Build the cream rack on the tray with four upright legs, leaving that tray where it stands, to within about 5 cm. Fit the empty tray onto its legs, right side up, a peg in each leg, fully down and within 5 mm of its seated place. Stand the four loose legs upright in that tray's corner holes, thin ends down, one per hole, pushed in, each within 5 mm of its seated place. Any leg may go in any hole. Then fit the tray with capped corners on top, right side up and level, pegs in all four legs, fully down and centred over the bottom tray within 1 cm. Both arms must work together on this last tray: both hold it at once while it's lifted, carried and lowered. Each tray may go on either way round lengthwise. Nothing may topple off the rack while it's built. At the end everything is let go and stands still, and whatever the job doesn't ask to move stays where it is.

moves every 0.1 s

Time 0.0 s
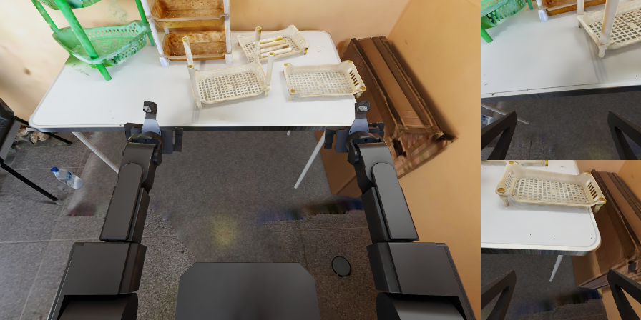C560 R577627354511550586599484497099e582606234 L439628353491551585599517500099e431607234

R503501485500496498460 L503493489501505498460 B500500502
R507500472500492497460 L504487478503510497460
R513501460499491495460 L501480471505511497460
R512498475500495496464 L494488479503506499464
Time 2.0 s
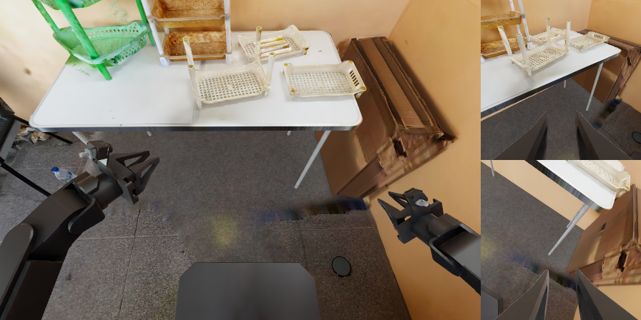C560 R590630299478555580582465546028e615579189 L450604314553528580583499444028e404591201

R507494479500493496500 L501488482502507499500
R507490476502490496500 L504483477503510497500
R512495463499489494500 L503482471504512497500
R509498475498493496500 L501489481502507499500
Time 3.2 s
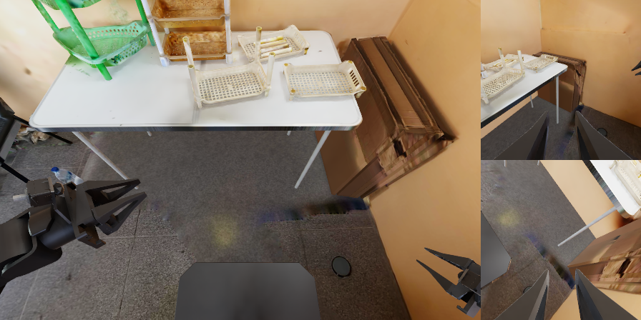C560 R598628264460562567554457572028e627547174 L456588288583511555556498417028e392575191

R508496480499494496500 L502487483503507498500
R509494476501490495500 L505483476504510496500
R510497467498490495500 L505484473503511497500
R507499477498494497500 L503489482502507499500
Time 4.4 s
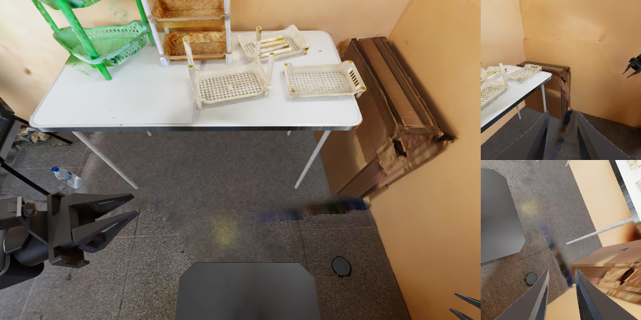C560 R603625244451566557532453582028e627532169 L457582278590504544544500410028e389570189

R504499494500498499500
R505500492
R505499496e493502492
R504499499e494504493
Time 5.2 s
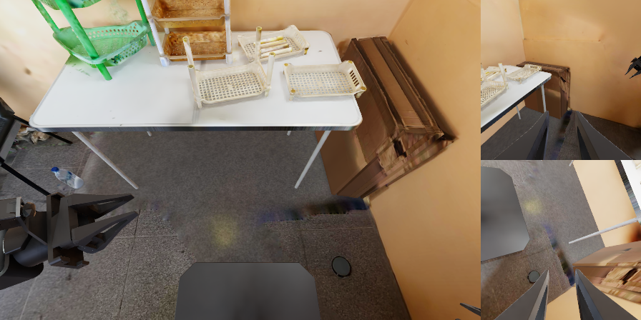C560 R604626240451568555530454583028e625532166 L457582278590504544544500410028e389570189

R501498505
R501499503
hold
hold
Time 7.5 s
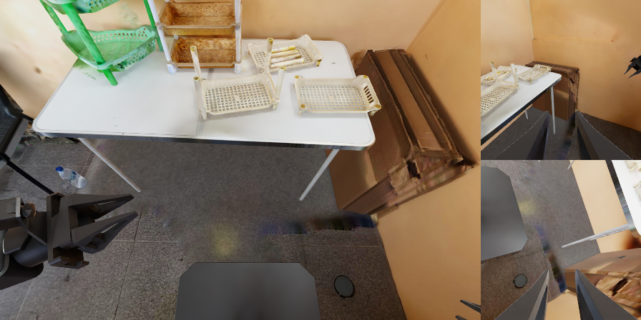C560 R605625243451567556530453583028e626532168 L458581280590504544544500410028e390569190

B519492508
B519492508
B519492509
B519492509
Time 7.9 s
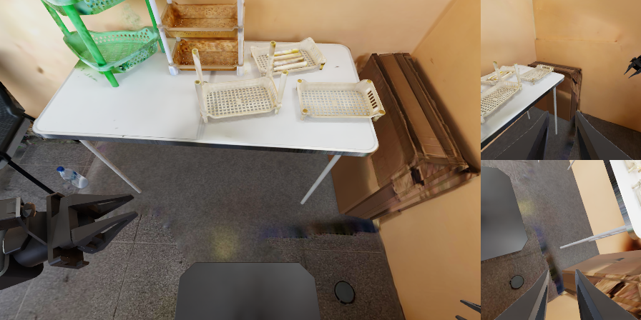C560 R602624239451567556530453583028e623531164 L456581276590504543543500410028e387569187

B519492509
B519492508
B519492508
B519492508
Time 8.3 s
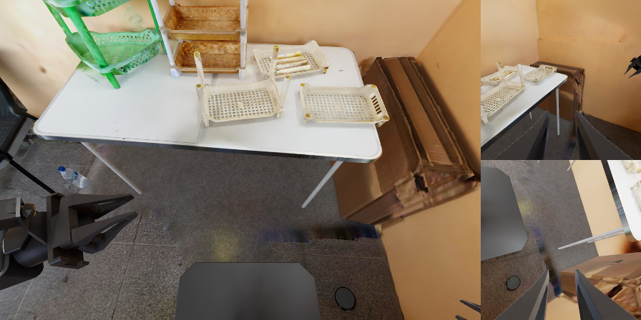C560 R607624242451567556530453583028e628530167 L461580279590504544544500410028e392568189

B518492508
B518492509
B518492509
B519492508
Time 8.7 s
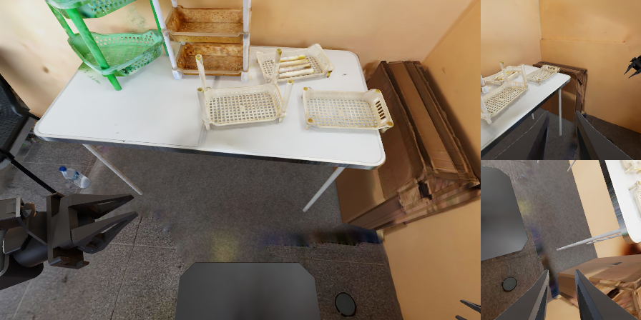C560 R603623246451567556530453583028e624529171 L457579282590504544544500410028e388567193

B519492508
B519492508
B519492508
B519492508
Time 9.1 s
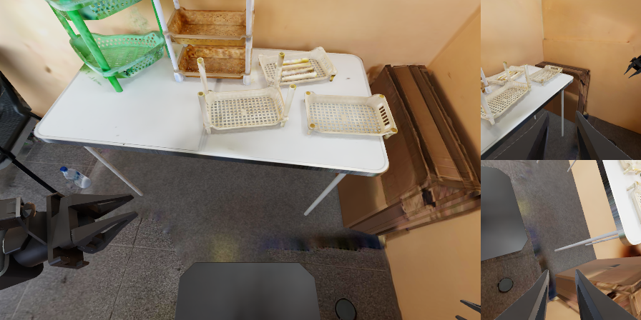C560 R608628242452567556531453583028e628535167 L462585280590504543543500410028e392573191

B519492508
B519492509
B519492509
B519492509
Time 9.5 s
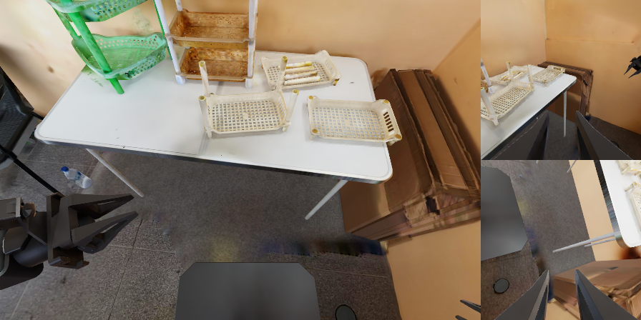C560 R605625242451567555529453583028e627532167 L458582277589504545545500411028e390570187

B519492508
B519492508
B519492508
B518492508
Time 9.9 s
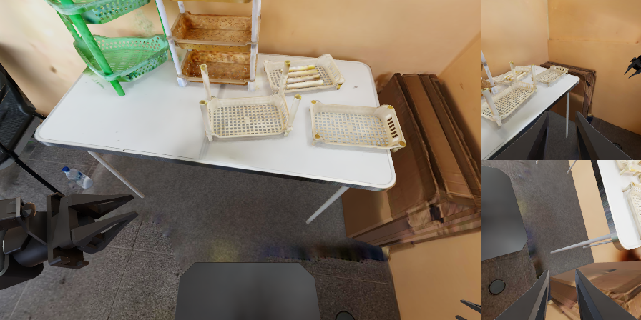C560 R604622239451567556530453583028e625529164 L457578276590504544544500410028e388566186

B518492508
B518492508
B519492509
B519492509
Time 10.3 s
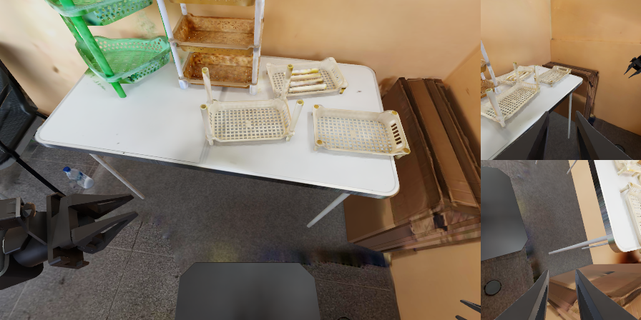C560 R605626239451567556530453583028e625533164 L458582276590504543543500410028e389571187

B519491509
B519491508
B519491508
B519492508
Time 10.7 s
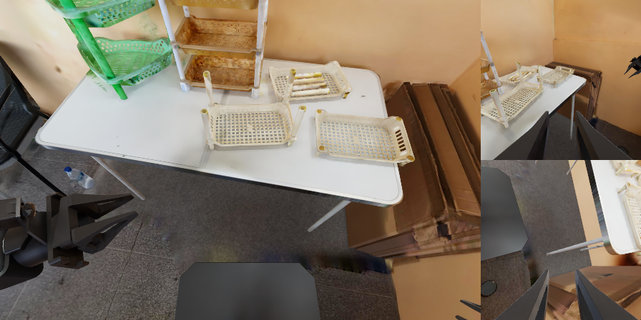C561 R604628239452567556531453583028e624535164 L457585277590504543543500410028e388573188

B519492508
B519492508
B519492508
B518492509
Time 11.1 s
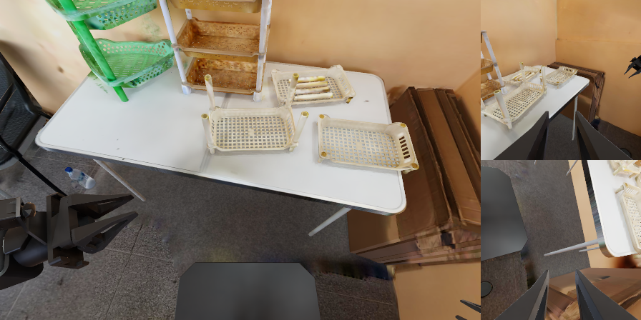C560 R605628240451567556530453583028e626535165 L459584277590504544544500410028e390572187

B518492509
B518492508
B519492508
B519492508
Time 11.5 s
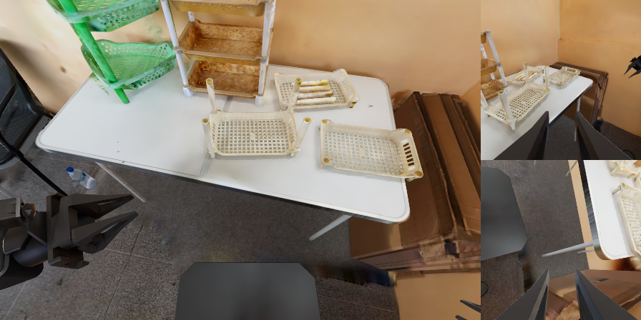C560 R608628243451567556530453583028e629534168 L462584280590504544544500410028e393572190

B519492508
B519492508
B519492508
B519492509
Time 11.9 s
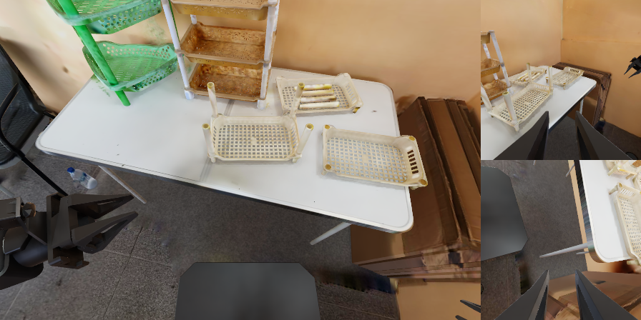C560 R608622237452567556531453583028e628529162 L461579275590504543543500410028e392567186

B519492509
B518492509
B518492508
B518492508
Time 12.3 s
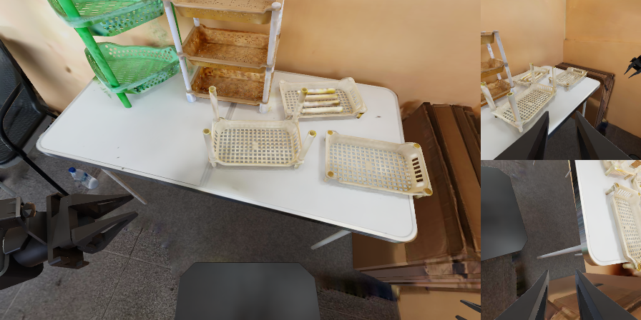C560 R603624243451567556530453583028e624531168 L457580280590504544544500410028e388568190

B518492508
B519492508
B519492508
B519492508
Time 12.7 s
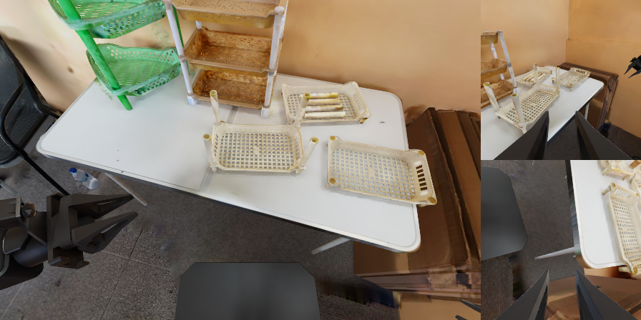C560 R605626236451567556530453583028e626533161 L458582273590504544544500410028e390571183

B519492508
B519492509
B518492509
B518492509
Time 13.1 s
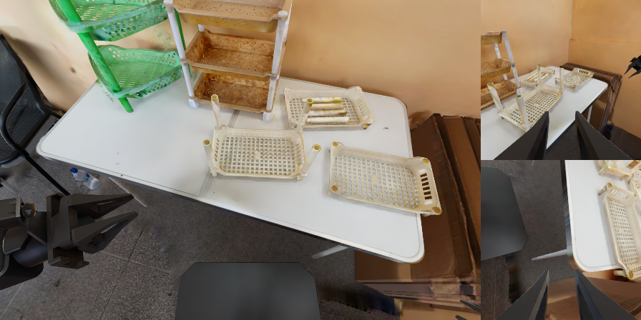C559 R606624243450567555529453583028e628531168 L459581277589504545545500411028e391569187

B518492508
B518492508
B519492508
B519492508
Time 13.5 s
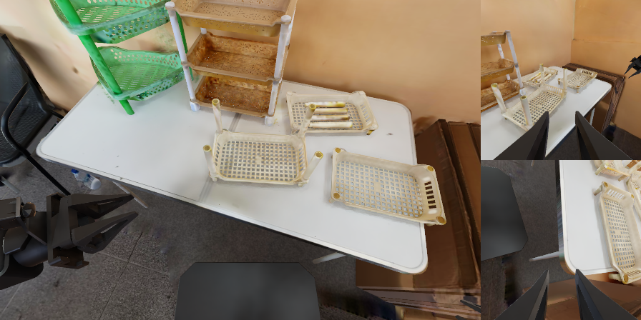C560 R608626241452567556530453583028e628533165 L461582278590504543543500410028e392571189

B519492508
B519492509
B519492509
B518492508
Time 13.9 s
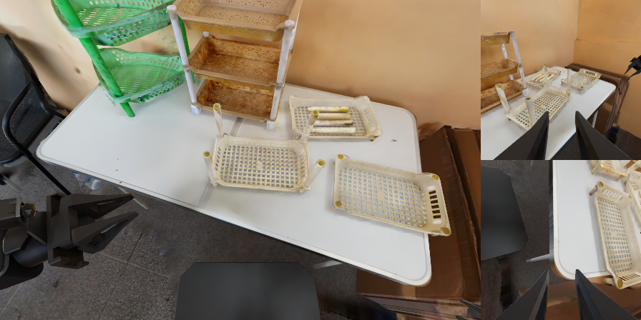C560 R605626242451567556530453583028e626533167 L459582278590504544544500410028e390570188

B518492508
B518492508
B518492508
B519492509
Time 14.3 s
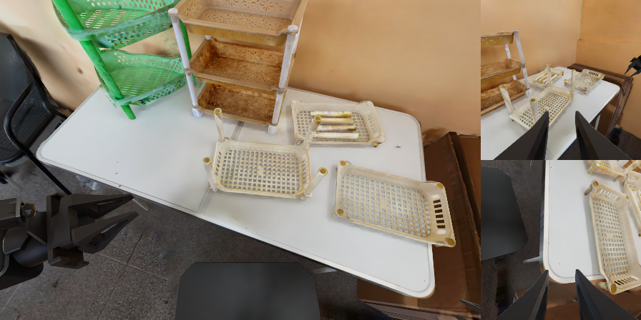C560 R605626240451567556530453583028e626533165 L459583278590504543543500410028e390571188

B519492509
B519492509
B519492508
B519492508
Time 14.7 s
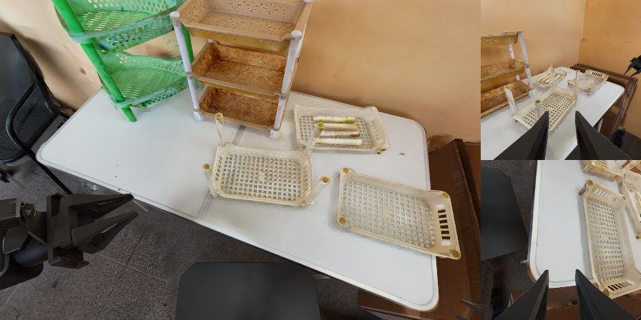C560 R608626240451567556530453583028e628532165 L462582278590504543543500410028e392570188

B518492508
B518492508
B518492508
B518492508
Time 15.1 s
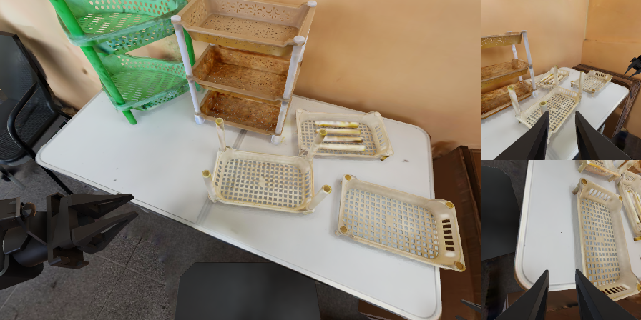C560 R604624241451567556530453583028e625531166 L458580277590504544544500410028e389568188

B519492509
B519492509
B519492508
B519493508
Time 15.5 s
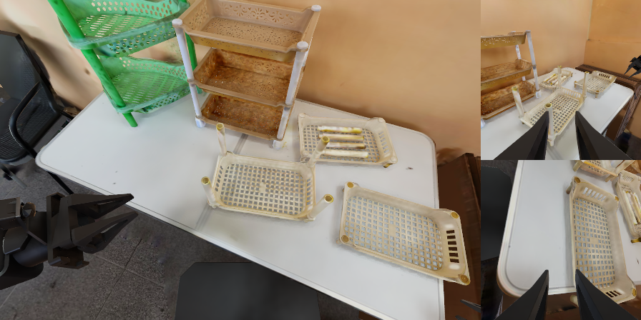C560 R604624241451567556530453583028e625531165 L458580278590504543543500410028e389568189

B514494506
B509496503
B505498502
hold
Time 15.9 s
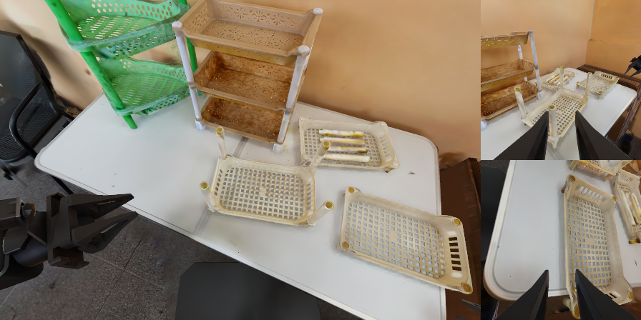C560 R608625243452567556531453583028e628532168 L462581281590504543543500410028e392569192

hold
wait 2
R494509510500499499500
R488518520
R487513519
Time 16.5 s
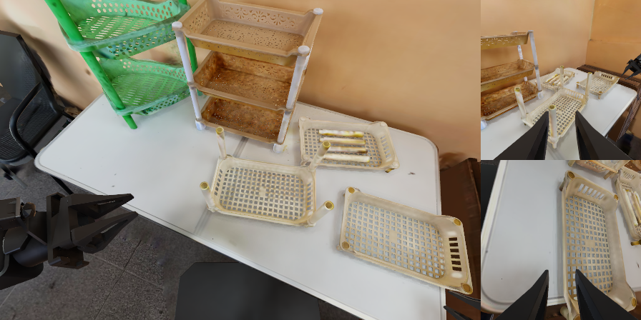C560 R606628248452567557530452582028e629537170 L462581281590504543543500410028e392569192

R488514518500498501500
R487520518
R489515517
R490512516
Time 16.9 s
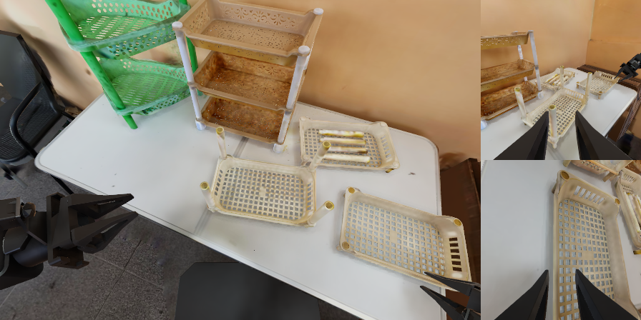C560 R602634255451567556530452582028e630546175 L462581281590504543543500410028e392569192

R490517510499498500500
R487517515
R493509510
R494509504
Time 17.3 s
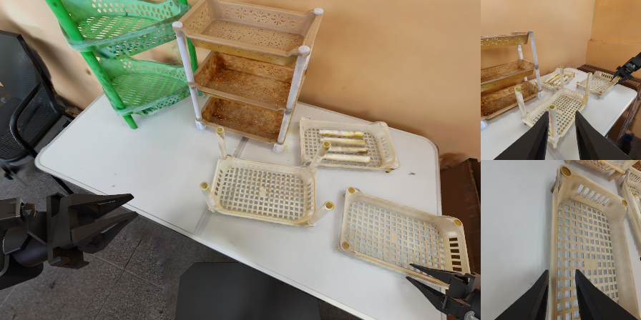C560 R599638260450567556529452583028e630552179 L462581281590504543543500410028e392569192

R493511503
R492510506
R492508505
R493508502
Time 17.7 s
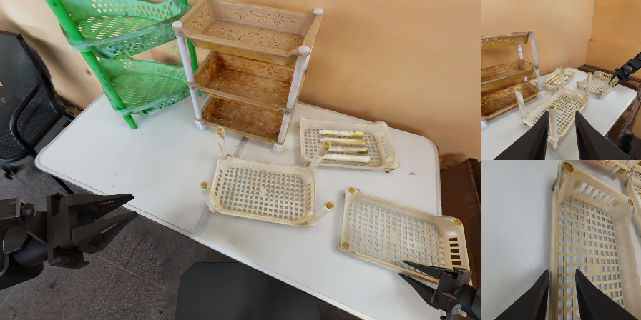C560 R597641262450567555528452583028e629555180 L462581281590504543543500410028e392569192

R493508502
R493508503
R493508503
R495506502
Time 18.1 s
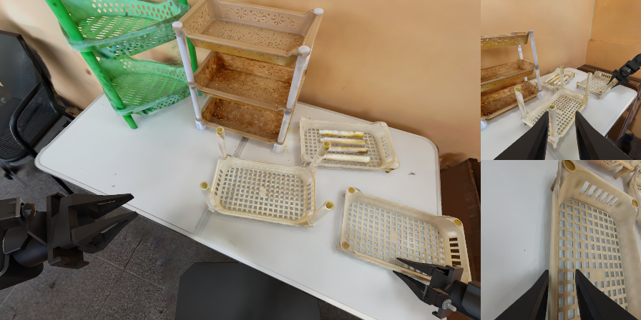C560 R596643263450567555528452583028e629557181 L462581281590504543543500410028e392569192

R496504499
R497502498
R497502498
R497502498
R497502498
R497502499
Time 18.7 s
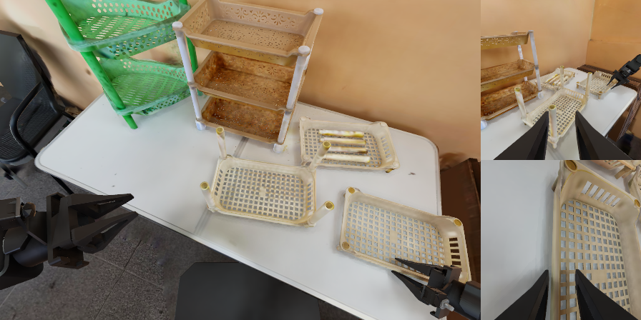C560 R595643263450567555529453583028e628558181 L462581281590504543543500410028e392569192

R498501500
hold
hold
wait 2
R500500500500500500471
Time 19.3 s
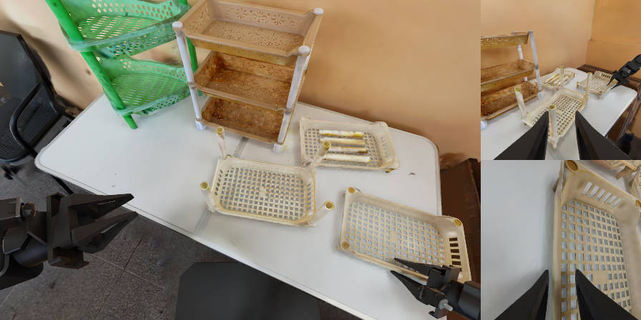C560 R595644263450567555529453583022e628558181 L462581281590504543543500410028e392569192

R500500500500500500471
R500500500500500500485
hold
hold
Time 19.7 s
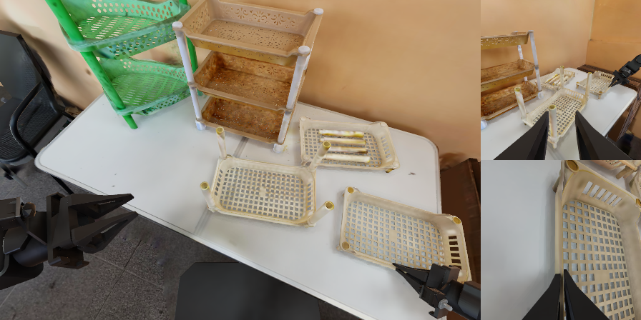C560 R595644263450567555529453583003e629557181 L462581281590504543543500410028e392569192

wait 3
R502479501
R505459503
R507444506502497499497
R507440513503495499497
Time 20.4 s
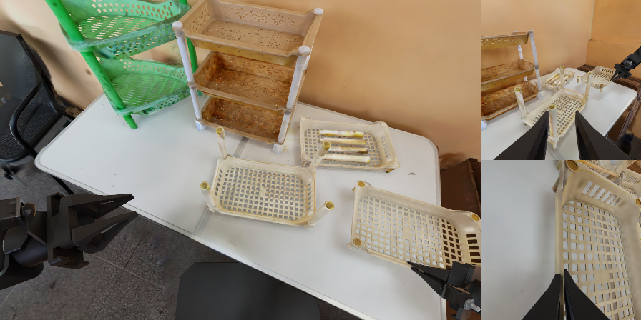C560 R598631264450568555530454584003e632549180 L462581281590504543543500410028e392569192

R502441517503496499497
R497444518503496499497
R486447519503495500497
R480449521503495499497
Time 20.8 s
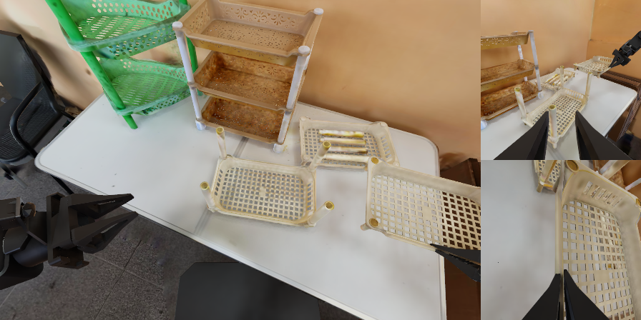C560 R597612271450567554528453584003e636539181 L462581281590504543543500410028e392569192

R470453522503495500497
R465457521503495500497
R463466519503494500497
R464470520504494500497
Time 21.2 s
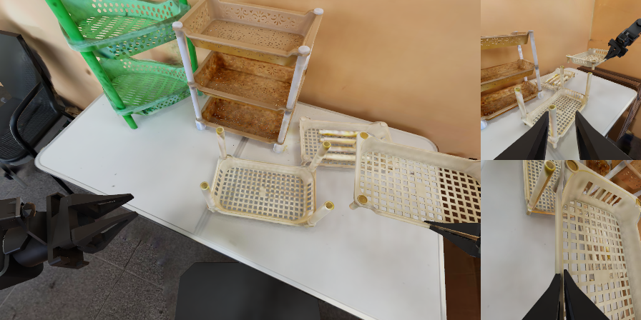C560 R586599279449567554526452584003e640538188 L462581281590504543543500410028e392569192

R467477515502495501497
R465481511502495500497
R464482512502496500497
R463483510501495501497
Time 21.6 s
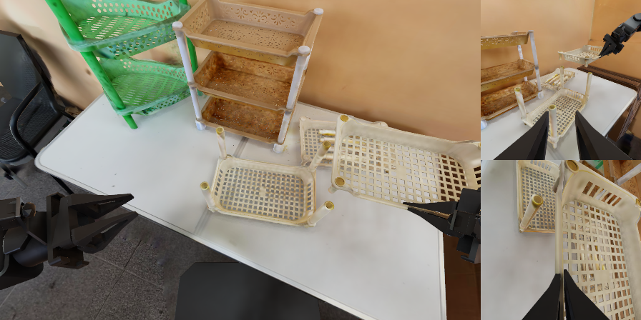C560 R575593285448567554524451584003e644540200 L462581281590504543543500410028e392569192

R463485509501495501497
R462487509501496501497e503519536
R463488507502496501497e498527531
R462488508502496502497
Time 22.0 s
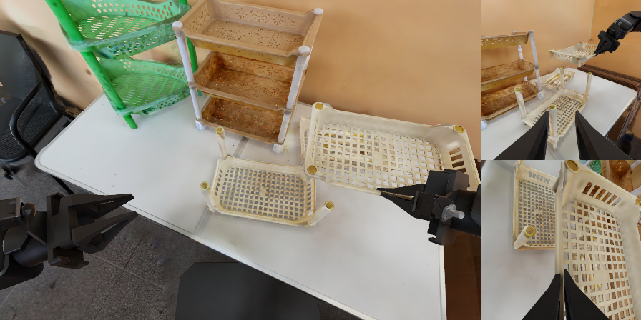C560 R564589289448567553521450584003e646545212 L462581281590504543543500410028e392569192

R459491506501496503497
R461490508502496503497
R461492505501497503497
R461494505501497501497
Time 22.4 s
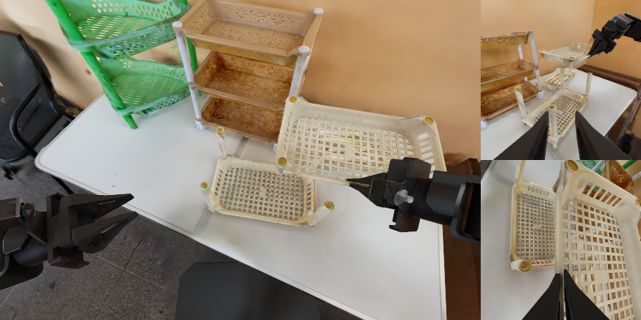C560 R549588294447567552520450584003e639564225 L462581281590504543543500410028e392569192

R461493504501496503497
R461495503501496503497
R462500502501497501497
R462499502501497502497e466537522
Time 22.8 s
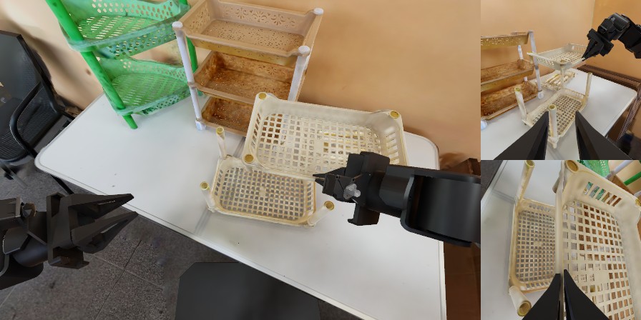C560 R535587295444565551517449584003e627579236 L462581281590504543543500410028e392569192

R464503501501497502497
R466506500
R469509498499498501497
R480504499
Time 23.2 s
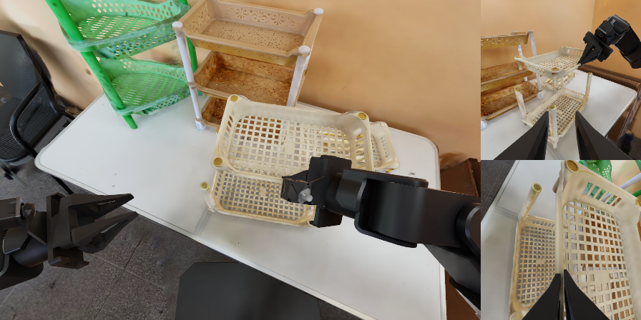C560 R522589295442564550516448584003e615590242 L462581281590504543543500410028e392569192

R487507499
R490510498501499500497
R487511494
R490511494
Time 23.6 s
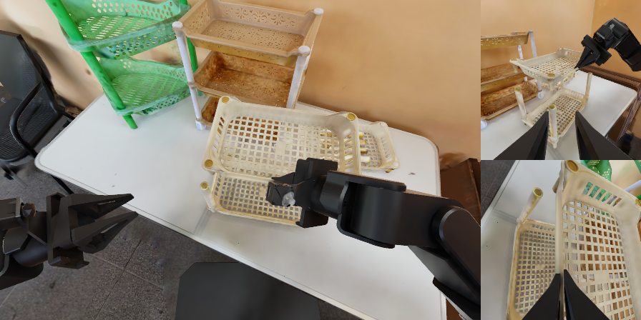C560 R518592296442563552516446583003e611593242 L462581281590504543543500410028e392569192

R491510494
R493508495
R494508494498499500497
R494508495
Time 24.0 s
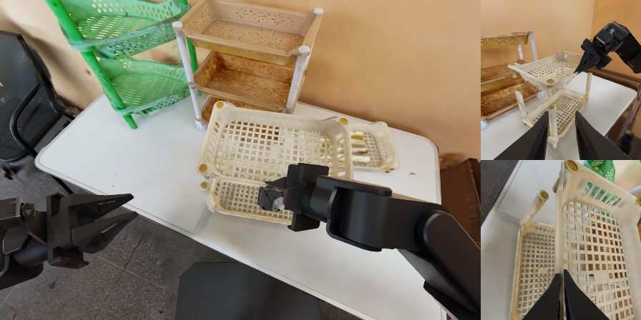C560 R516594295442563551515447583003e609595241 L462581281590504543543500410028e392569192

R494508495
R495507495499499500497
R497505495
R499502497
